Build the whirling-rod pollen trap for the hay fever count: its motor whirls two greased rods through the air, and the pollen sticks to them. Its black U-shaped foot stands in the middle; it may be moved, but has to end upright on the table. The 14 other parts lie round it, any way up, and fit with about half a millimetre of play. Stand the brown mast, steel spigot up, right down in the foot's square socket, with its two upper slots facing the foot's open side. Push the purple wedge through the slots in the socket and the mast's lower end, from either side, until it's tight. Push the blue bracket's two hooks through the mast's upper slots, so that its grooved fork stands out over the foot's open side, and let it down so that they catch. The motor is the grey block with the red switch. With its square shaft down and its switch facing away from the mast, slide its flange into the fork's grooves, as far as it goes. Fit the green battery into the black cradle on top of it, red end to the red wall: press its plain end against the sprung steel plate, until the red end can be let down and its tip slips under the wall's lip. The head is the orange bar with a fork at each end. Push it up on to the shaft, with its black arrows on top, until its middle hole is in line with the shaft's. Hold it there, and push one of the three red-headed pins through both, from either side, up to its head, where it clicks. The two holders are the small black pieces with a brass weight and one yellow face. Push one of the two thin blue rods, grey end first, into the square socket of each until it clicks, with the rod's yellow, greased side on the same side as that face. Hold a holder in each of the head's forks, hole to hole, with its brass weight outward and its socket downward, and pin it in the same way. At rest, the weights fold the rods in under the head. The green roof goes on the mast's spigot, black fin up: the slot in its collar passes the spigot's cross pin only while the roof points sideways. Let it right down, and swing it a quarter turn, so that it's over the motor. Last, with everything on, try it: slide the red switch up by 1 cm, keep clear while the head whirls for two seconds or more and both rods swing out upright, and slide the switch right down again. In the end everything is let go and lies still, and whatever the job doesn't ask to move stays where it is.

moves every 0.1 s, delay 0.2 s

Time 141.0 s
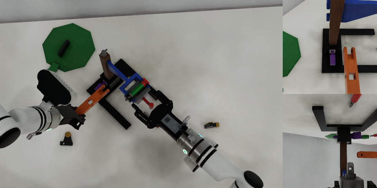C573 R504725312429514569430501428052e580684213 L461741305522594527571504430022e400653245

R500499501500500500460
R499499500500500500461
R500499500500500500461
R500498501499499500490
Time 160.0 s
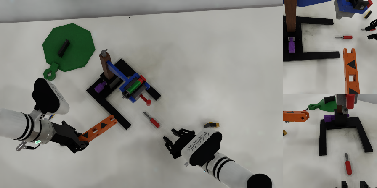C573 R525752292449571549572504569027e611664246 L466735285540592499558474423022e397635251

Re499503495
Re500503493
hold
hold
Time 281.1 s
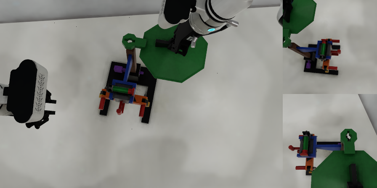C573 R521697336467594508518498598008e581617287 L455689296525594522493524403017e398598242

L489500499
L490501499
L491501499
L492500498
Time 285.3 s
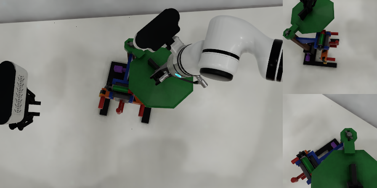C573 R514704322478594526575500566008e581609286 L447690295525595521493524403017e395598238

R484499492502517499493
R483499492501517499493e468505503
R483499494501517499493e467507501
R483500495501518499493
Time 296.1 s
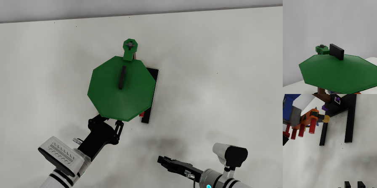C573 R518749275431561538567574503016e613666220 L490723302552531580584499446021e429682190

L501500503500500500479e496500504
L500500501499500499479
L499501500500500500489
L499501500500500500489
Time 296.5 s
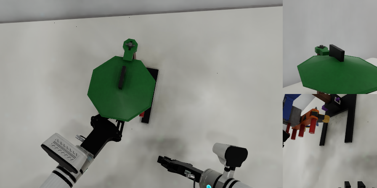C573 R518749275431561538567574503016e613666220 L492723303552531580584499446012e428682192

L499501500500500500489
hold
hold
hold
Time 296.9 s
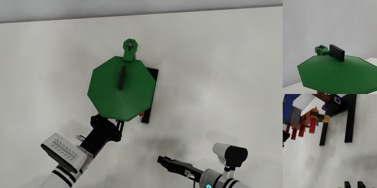C573 R518749275431561538567574503016e613666220 L492723303552530580584499446012e428682192

hold
L500498500
L500496500
L499495500
L499495500
L500495500
L500495500
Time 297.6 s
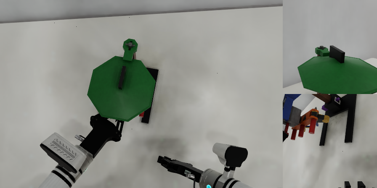C573 R518749275431561538567574503016e613666220 L491722303552531580584499446012e427682192

L500497500500500500514
L500498500500500500510
L500498500500500500508
L501498500
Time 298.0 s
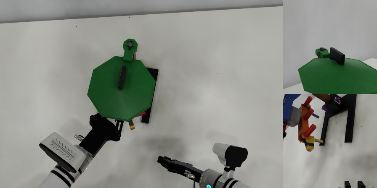C573 R518749275431561538567574503016e613666220 L491721303552531580584499446017e426681192

L501498500
L502498500
L499497496
L497497493
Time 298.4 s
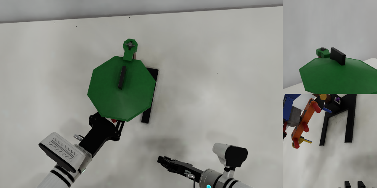C573 R518749275431561538567574503016e613666220 L491721303551531580584499446022e426681192

L495498492
L497499495
L498499495
L497498494
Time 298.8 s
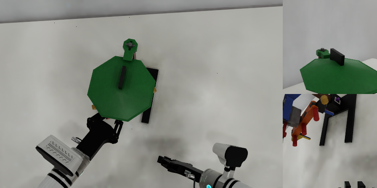C573 R518749275431561538567574503016e613666220 L490720302552531580584499446022e425680190

L496498493
L496498494
L498498496
L499499499
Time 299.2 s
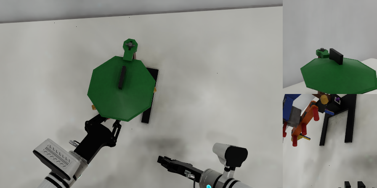C573 R518749275431561538567574503016e613666220 L489720299552531580584499446022e425679188

hold
hold
hold
hold
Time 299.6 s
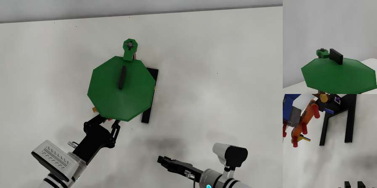C573 R518749275431561538567574503016e613666220 L488719299552531580584499446022e424679188

hold
hold
hold
hold
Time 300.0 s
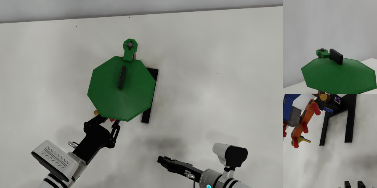C573 R518749275431561538567574503016e613666220 L488719299552531580584499446022e424679188

hold
hold
hold
hold
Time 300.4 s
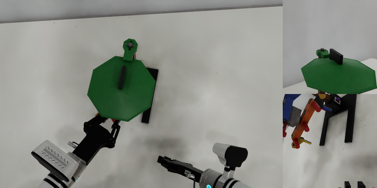C573 R518749275431561538567574503016e613666220 L488719299552531580584499446022e424679188

hold
hold
hold
hold
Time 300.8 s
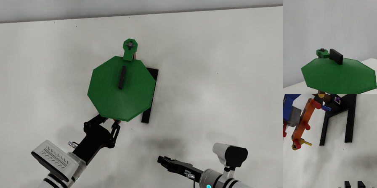C573 R518749275431561538567574503016e613666220 L488719299552531580584499446022e424679188

hold
hold
hold
hold
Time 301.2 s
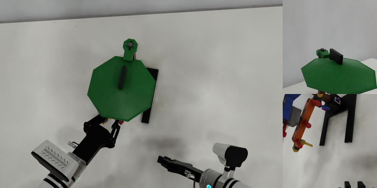C573 R518749275431561538567574503016e613666220 L488719299552531580584499446022e424679188

hold
hold
hold
hold
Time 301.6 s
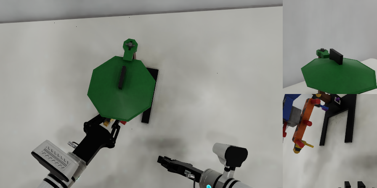C573 R518749275431561538567574503016e613666220 L488719299552531580584499446022e424679188

hold
hold
hold
hold
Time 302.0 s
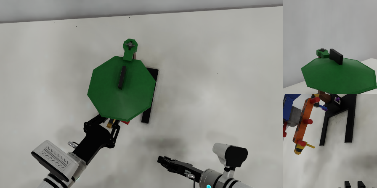C573 R518749275431561538567574503016e613666220 L488719299552531580584499446022e424679188

hold
hold
hold
hold
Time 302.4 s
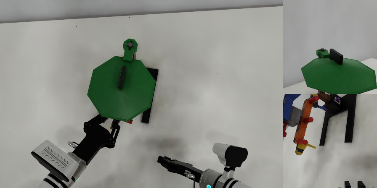C573 R518749275431561538567574503016e613666220 L488719299552531580584499446022e424679188

hold
hold
hold
hold
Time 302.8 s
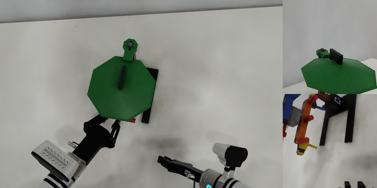C573 R518749275431561538567574503016e613666220 L488719299552531580584499446022e425679188

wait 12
L503502505
L506503510
L508503513
L509503512
L506502508500500500478
L502500503500500500478
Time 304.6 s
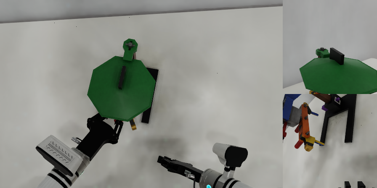C573 R518749275431561538567574503016e613666220 L490721302552531580584499446022e425680191

L500500501500500500489
L500500500500500500489
L500500500500500500489
L500502500
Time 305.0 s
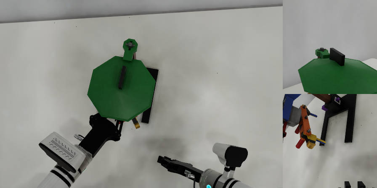C573 R518749275431561538567574503016e613666220 L491721303552531580584499446012e426681193

L500504500
L501505501
L501505501
L500505500
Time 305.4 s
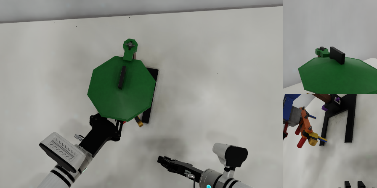C573 R518749275431561538567574503016e613666220 L491722303552531580584499446012e426682193

L500504500
L500503500500499500514
L499503500500499500510
L499503501500499500508
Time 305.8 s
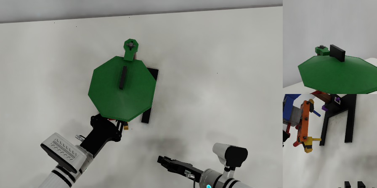C573 R518749275431561538567574503016e613666220 L492723303552530580584499445013e428682193

Le496500502
Le495499502
hold
L495497493
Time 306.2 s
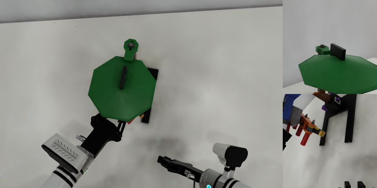C573 R518749275431561538567574503016e613666220 L492724304552530580584499446021e429682192

L492493486
L491494484
L492496486
L494496488
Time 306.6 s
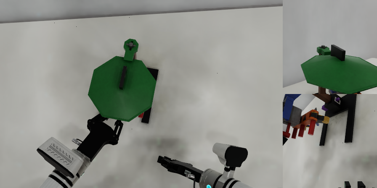C573 R518749275431561538567574503016e613666220 L490723301551530580584499446021e427681190

L497498493
L497498494
L497497494
L497497494
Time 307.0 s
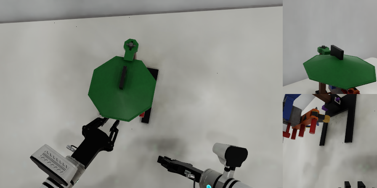C573 R518749275431561538567574503016e613666220 L487721297551531580584499446021e426678186

L497497494
L497497494
L497497495
L498498497
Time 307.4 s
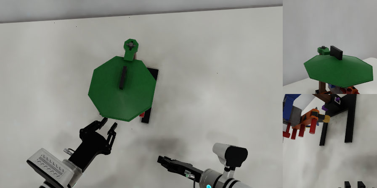C573 R518749275431561538567574503016e613666220 L485720295551531580584499446021e425677184

hold
hold
hold
hold
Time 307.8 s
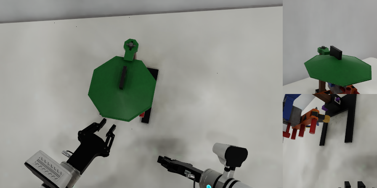C573 R518749275431561538567574503016e613666220 L485720294551531580584499446021e425676183

hold
hold
hold
hold
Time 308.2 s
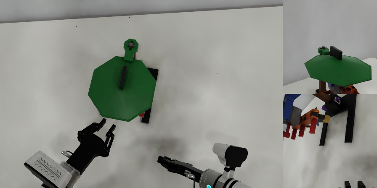C573 R518749275431561538567574503016e613666220 L485720294551531580584499446021e424676183

hold
hold
hold
hold
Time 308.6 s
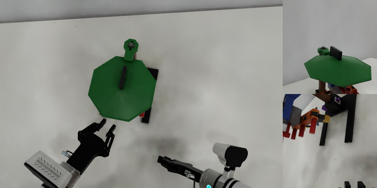C573 R518749275431561538567574503016e613666220 L485720294551530580584499446021e424676183

hold
hold
hold
hold
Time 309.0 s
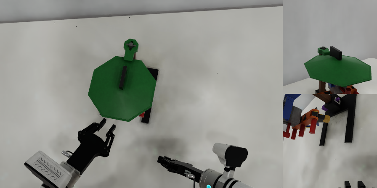C573 R518749275431561538567574503016e613666220 L485720294551530580584499446021e424676183

done
